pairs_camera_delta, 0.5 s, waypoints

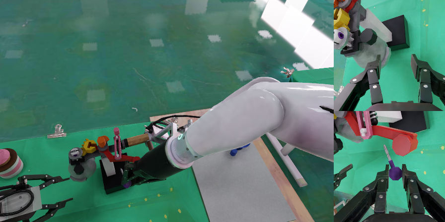R -107 195 573, -57 48 67, 82 35 45, 21. L -277 218 566, 48 7 87, 26 94 -22, 49. Camera 763, 7 -65 -75

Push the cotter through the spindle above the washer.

R: position x=-110 y=-30 z=-39 rotation rx=-6.0 ry=-3.4 rz=+10.6 grip=-14 | L: position x=-3 y=-1 z=+1 rotation rx=+0.0 ry=-0.2 rz=-0.3 grip=+1
